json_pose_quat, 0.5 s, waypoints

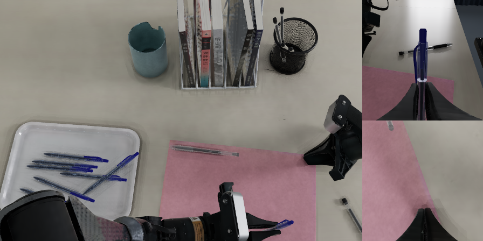R 291 -243 15, -4 69 -73, 80 -41 -43, 0. L 139 -139 77, 13 -93 -35, -99 -13 -2, 7. Camera 3 -4 853, 40 2 -92, 1 -100 -2
{"right": {"position": [0.291, -0.243, 0.015], "rotation": [0.338, -0.826, -0.424, -0.150], "gripper": 0.000}, "left": {"position": [0.139, -0.139, 0.077], "rotation": [0.369, 0.613, -0.547, 0.435], "gripper": 0.007}}

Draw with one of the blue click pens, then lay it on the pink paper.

{"right": {"position": [0.288, -0.244, 0.010], "rotation": [0.337, -0.828, -0.426, -0.142]}, "left": {"position": [0.208, -0.145, 0.067], "rotation": [0.335, 0.656, -0.508, 0.446], "gripper": 0.000}}
